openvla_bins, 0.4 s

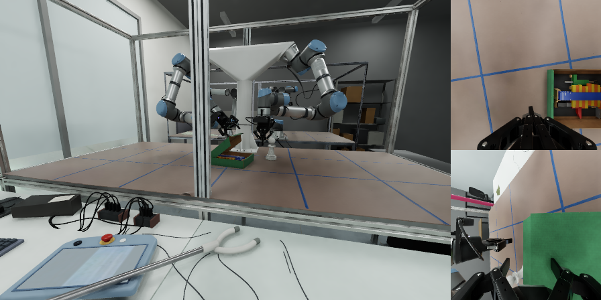R 65 -106 1256, 65 75 -15, -65 64 42, 88. L 232 -39 1191, 0 98 20, -91 -8 40, 0. Camera 341, 0 -98 -20

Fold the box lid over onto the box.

136 140 127 128 128 128 255 128 128 128 128 128 128 0
